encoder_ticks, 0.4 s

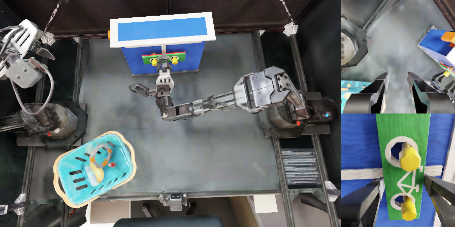R joints 2 40 -5 -90 89 35, 198 24 165, 100 5 0, 0 0 100, 50. L joints 36 -44 16 3 103 83, 106 347 340, 17 -20 -96, 64 -72 26, 27. Camera -182 14 814, 25 -1 -97, -5 -100 -1
2075,2501,1997,1018,3065,2450,50,2455,1547,2226,2076,3219,2994,27

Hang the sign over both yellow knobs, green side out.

2075,2499,1998,1021,3063,2446,61,2455,1547,2226,2076,3219,2994,27
